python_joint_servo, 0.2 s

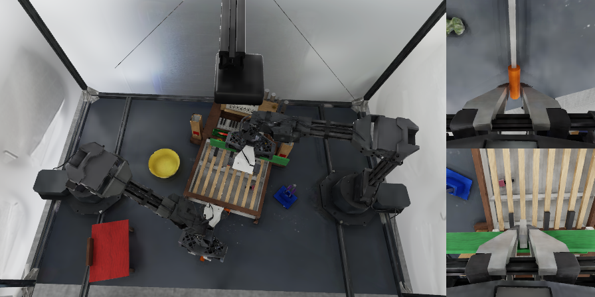R joints -15 9 4 4 76 -89, 86 -79 181, -8 2 -100, 24 97 0, 10. L joints -22 28 6 -15 50 -84, -220 55 33, -26 -3 -96, -29 -95 11, 15. Camera -283 6 998, 43 0 -90, 4 -100 2
right.servo_j([-0.268, 0.155, 0.066, 0.068, 1.324, -1.562])
right.gripper.move(0.010)
left.servo_j([-0.375, 0.481, 0.112, -0.264, 0.881, -1.461])
left.gripper.move(0.015)

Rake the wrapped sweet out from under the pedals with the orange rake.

right.gripper.move(0.000)
left.servo_j([-0.431, 0.480, 0.119, -0.311, 0.864, -1.484])
left.gripper.move(0.000)
